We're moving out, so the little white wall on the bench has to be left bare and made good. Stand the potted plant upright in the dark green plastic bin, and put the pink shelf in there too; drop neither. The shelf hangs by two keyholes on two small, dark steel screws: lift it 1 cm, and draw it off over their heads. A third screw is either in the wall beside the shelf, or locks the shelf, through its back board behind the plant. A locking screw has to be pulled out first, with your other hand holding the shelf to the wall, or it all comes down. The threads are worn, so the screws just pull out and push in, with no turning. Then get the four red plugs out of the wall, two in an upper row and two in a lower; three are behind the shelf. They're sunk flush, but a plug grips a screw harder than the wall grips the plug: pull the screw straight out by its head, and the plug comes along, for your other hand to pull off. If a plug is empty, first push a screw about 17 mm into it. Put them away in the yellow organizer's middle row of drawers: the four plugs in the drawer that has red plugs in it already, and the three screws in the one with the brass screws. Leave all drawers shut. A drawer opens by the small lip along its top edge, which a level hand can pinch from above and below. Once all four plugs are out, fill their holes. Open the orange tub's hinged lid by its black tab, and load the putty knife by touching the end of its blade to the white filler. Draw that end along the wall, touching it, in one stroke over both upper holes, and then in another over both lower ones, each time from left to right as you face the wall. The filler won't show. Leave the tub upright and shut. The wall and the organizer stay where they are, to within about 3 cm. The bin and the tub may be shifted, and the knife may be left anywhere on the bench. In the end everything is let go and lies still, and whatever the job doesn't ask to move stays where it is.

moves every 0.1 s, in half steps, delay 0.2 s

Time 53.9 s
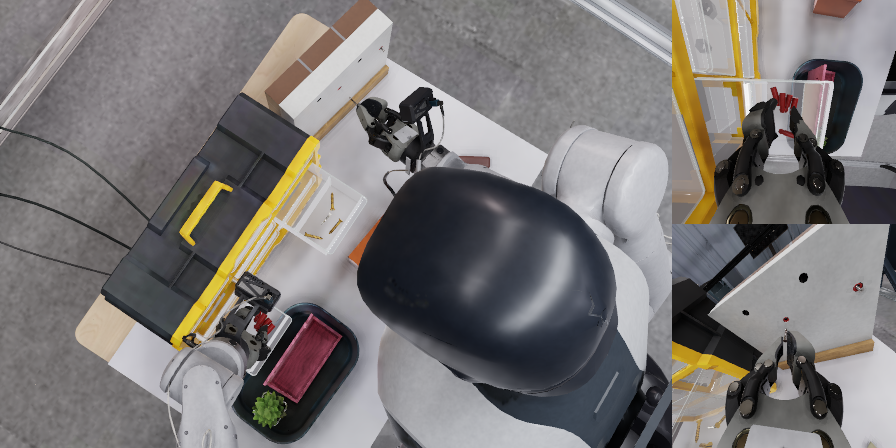C581 R507857363425507566560550563004e610811280 L466860265523590538586500448015e467784167

R495500504 Le492490501
L497500497
L497500497
L495500498
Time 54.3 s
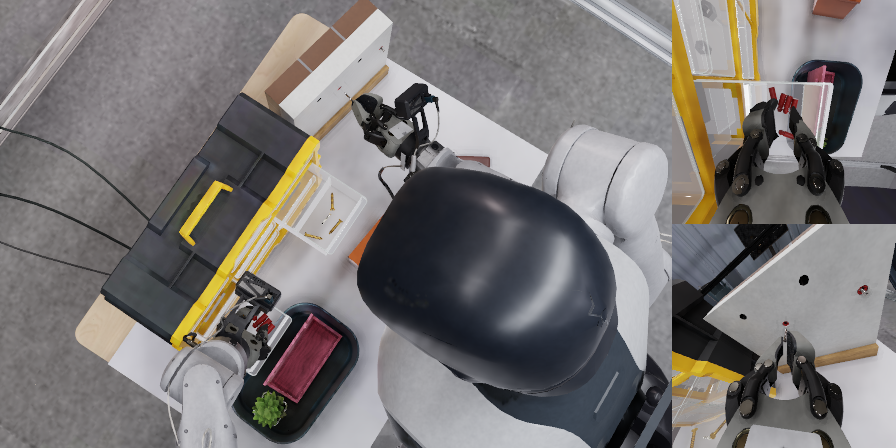C581 R506857364425507566560550563004e608813281 L466861266523590538585500448014e466783167

L497500499
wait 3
R497500503
R494500507
R493498509
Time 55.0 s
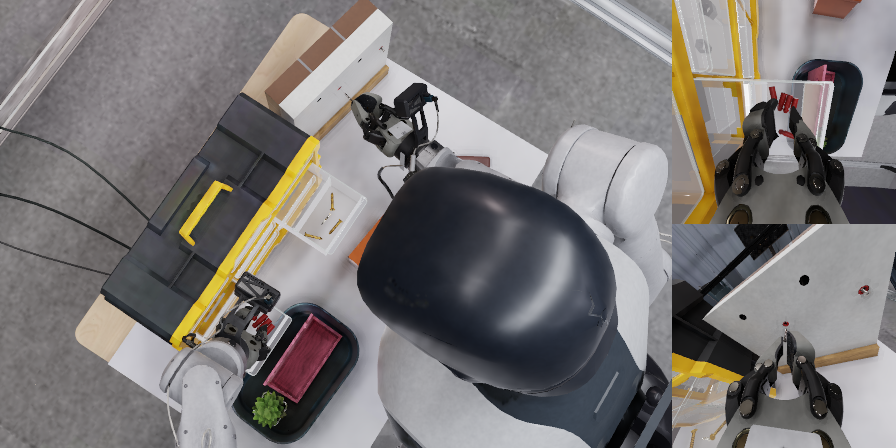C581 R505857364425507566560550563004e608813281 L466861265523590538586500448014e466783167

R491498510
R491500510
R492500507
R493500509
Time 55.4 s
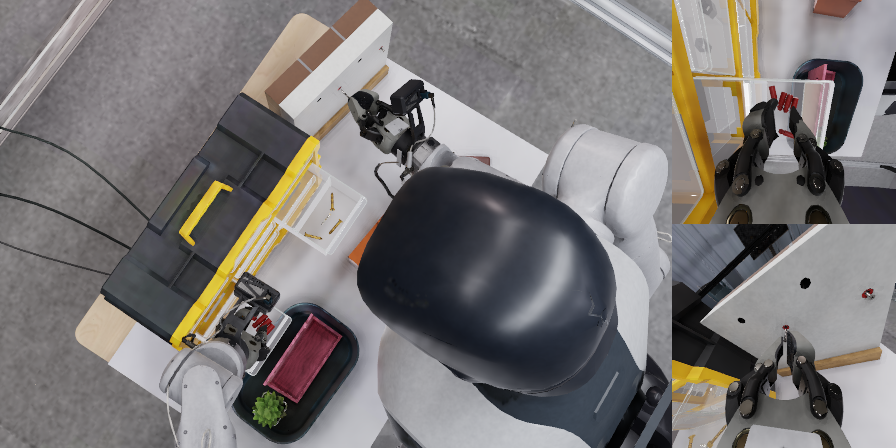C581 R504857366425507566560550563004e607814282 L466861265523590538586500448014e466783167

R491500510
R493500509
R493500509
R491500510
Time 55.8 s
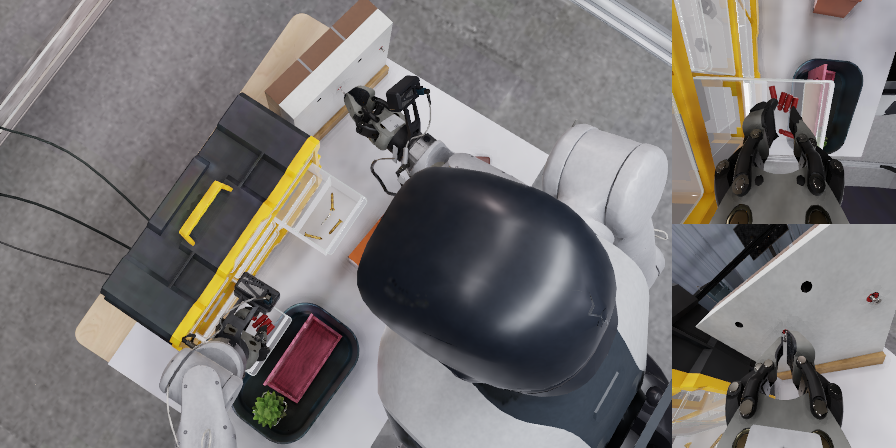C581 R502857368425507566560550563004e605815283 L466861265523590538586500448014e466783167

R491500510
R496500506
hold
hold
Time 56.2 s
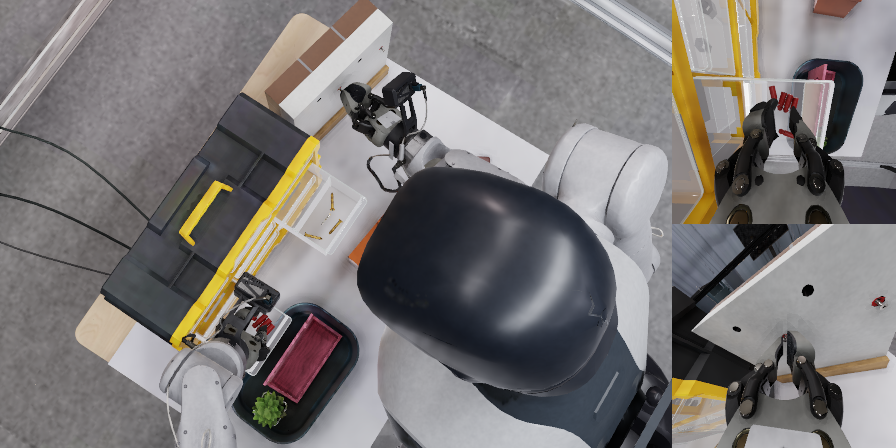C581 R501857369425507566560550563004e604816284 L466861265523590538586500448014e466782166

hold
R502502499 L503452501516496492500
R505502496 L504406500532494484500
R519502482 L516410513544506496508
R531502469 L534438528547518510508
R541500455499498498497 L557460543550528520505
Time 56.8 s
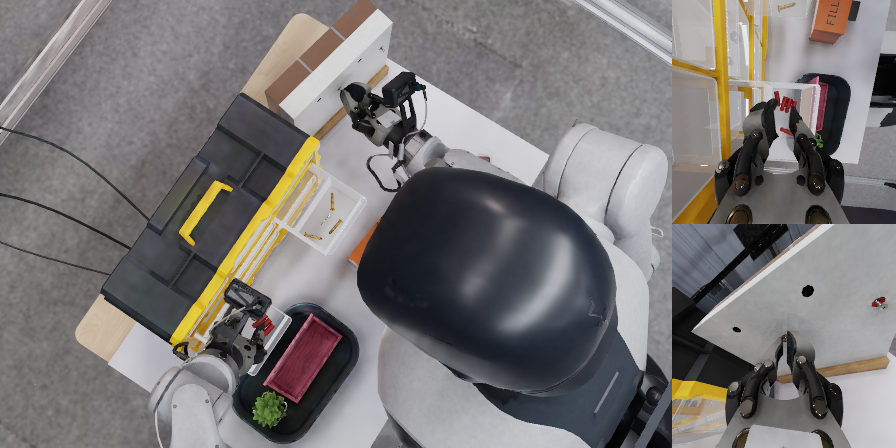C581 R501857369425507566560550563004e605815284 L466849267527581553587504450015e467778160

R544494447499494496497 L560472552553530527500
R538466426498474488497 L568476556554532529500
R527440407497454482497 L571476557554534529500
R523426402499446479497 L563480549548530525500
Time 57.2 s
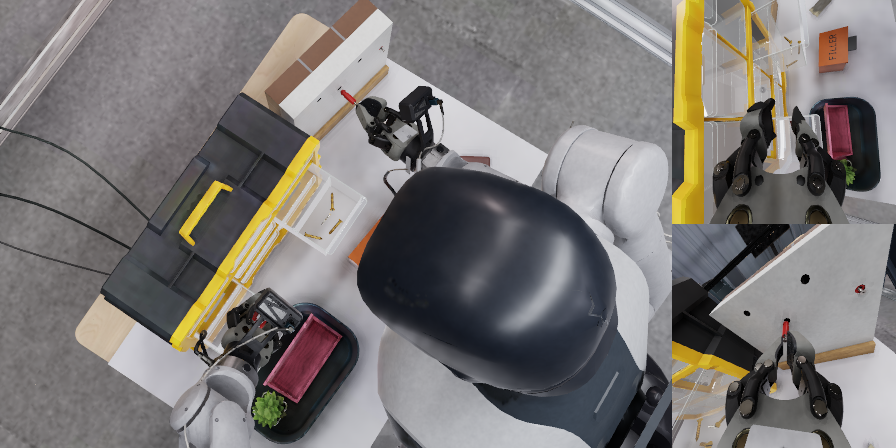C581 R508855360422509562558549565004e613810280 L474840277526561575572539443021e471776156

R520428400498446477497 L552486542540526521500
R507440401499446481497 L537492529526518513500
R495450397502446482497 L525494521517510506500
R477468393504448483497 L511498511508504503500
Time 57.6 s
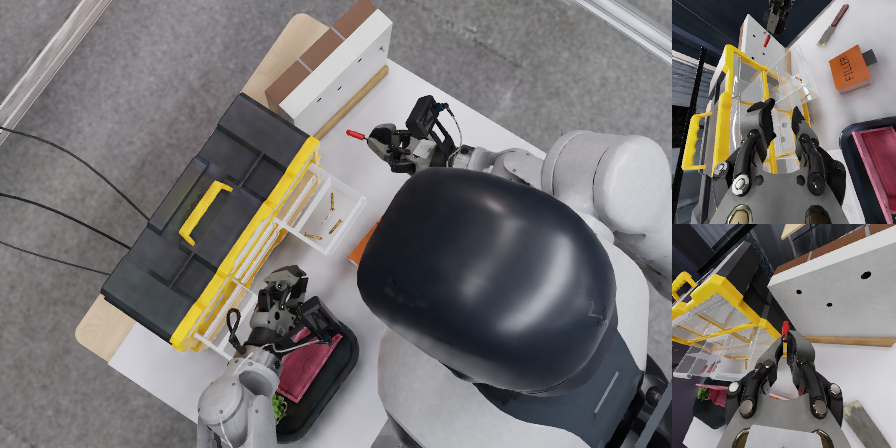C581 R511842341407523530537544582004e631797283 L485835286534540585551569448021e473782158

R460478389508448486497 L508500503
R449486387509446490497e483536551 L504500500
R444484391508446493497e467550553
R449484406506454493497
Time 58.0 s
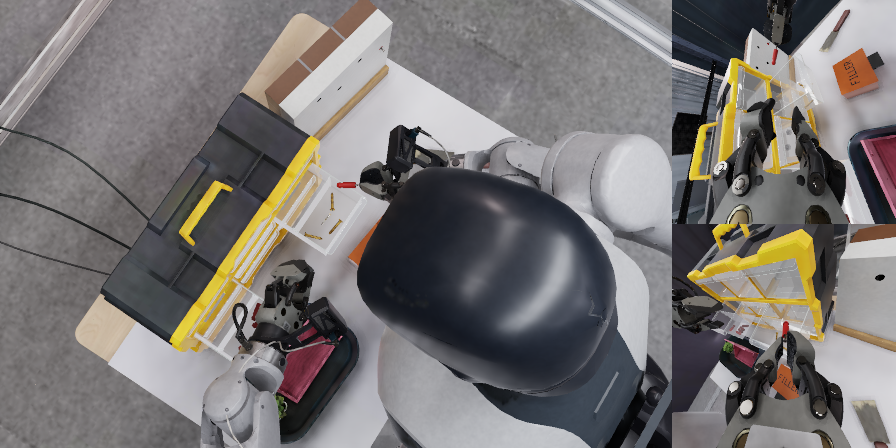C581 R507838322406534500514539591004e637794292 L486835288535536586548573451021e473784159

R453484415507460495497 L504500500
R467488440505472496497 L504500500
R478488464504482499497
R489494483502492499497
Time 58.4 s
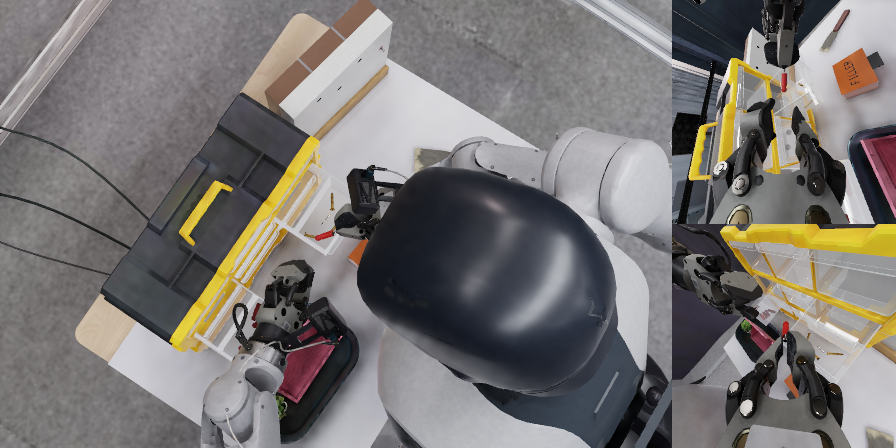C581 R497836300414541469484534592004e629804303 L487835288535536586547573450021e473784159

R495496493
hold
hold
hold
